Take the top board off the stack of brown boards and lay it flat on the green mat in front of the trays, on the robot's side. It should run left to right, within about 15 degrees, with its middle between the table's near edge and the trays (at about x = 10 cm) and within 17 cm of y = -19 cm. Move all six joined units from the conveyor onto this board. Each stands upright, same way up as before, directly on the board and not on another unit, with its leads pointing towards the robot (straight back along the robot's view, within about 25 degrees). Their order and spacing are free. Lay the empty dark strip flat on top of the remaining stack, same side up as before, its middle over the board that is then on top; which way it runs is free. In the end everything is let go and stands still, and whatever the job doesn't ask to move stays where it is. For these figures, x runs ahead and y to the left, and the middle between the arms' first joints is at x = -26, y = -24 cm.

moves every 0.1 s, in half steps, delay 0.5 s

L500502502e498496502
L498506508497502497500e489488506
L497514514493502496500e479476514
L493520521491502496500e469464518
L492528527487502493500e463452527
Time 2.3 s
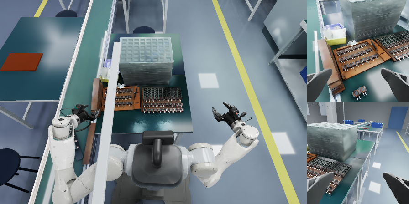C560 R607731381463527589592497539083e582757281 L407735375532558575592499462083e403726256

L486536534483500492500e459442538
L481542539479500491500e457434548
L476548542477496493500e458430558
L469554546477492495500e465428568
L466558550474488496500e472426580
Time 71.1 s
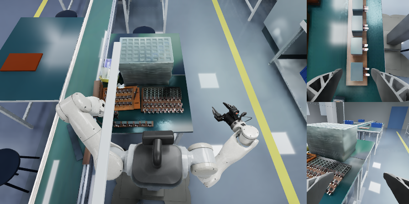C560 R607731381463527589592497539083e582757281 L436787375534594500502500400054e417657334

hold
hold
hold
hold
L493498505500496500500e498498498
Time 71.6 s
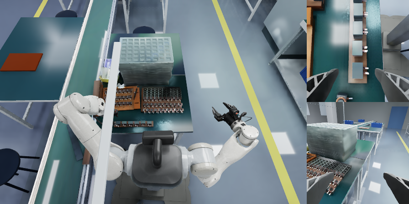C560 R607731381463527589592497539083e582757281 L436782375534594501502500400061e417654332

L476492515504482501500e492496490
L449486528508464500500e482492478
L425482535513450499500e472492467
L396480534516438501500e466492458
L375476530516426501500e462492449
L360480512515418499500e459498444
L346486493515414497500e458502440
L341496467511412496500e457508437
L349508442505410495500e459514436
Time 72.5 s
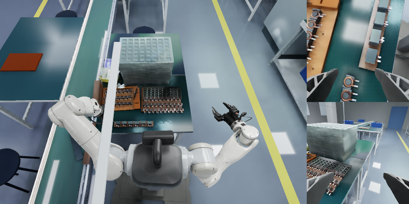C560 R607731381463527589592497539083e582757281 L423780381531593518533507406061e413653326

L366522421502412492500e462518438
L388534404498418489500e465524443
L415544395495426487500e470526448
L441548397493434486500e475526456
L463548406492444488500e480526463
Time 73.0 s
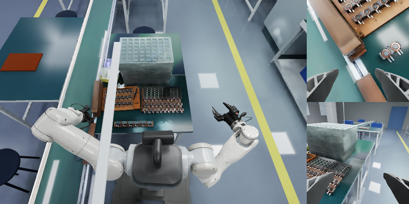C560 R607731381463527589592497539083e582757281 L384777378506589545590514460061e403653311

L480542422492456488500e484524470
L494534441492468490500e488518479
L497520467495482495500e494510489
L498506489e497504495
hold
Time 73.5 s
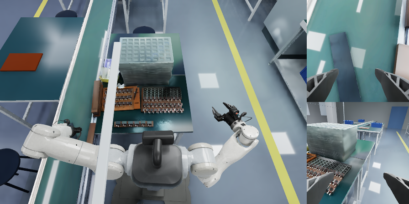C560 R607731381463527589592497539083e582757281 L361787352485592537596504529061e394659298

hold
hold
hold
L502512500
L502524500
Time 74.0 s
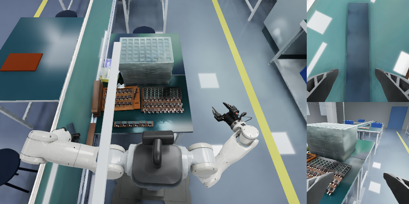C560 R607731381463527589592497539083e582757281 L359793341484594529588500548061e392663294

L502522500
L498518502
L497518503
L498514502
L498510502
L498504502502500502460
L500500500502500500460
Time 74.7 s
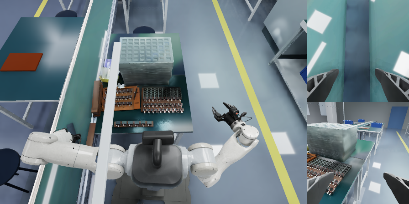C560 R607731381463527589592497539083e582757281 L360797341485594529588500548061e391666293

L500500498500502500460
L500500500500502500460
L500500500500500500460
L500500500500500500460
L500488500
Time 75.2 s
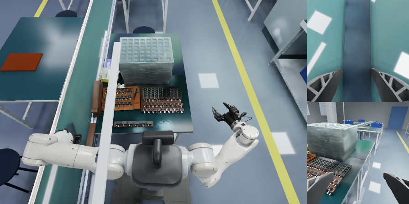C560 R607731381463527589592497539083e582757281 L359800342484594530588500548046e390669293

L500476500
L500470502
L502472500
L502472500
L504474501
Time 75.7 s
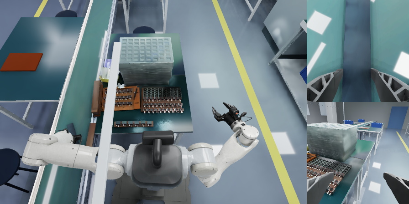C560 R607731381463527589592497539083e582757281 L359800341484594530588500547045e390668293

L503486503
L502496500
hold
hold
hold
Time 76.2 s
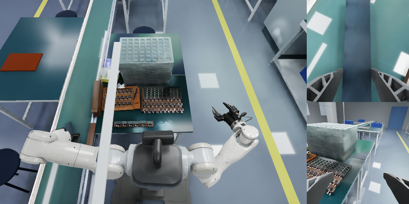C560 R607731381463527589592497539083e582757281 L359793341484594530588500547045e392662294

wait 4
L492494507500500502490e501498504
L467480519498502508490e507494516
L434460541495504513490e511488533
L416440567494508519490e517486551
L413422598497512522490e524486567
L431418628498514520490e529494580
L459422657498518518490e535506592
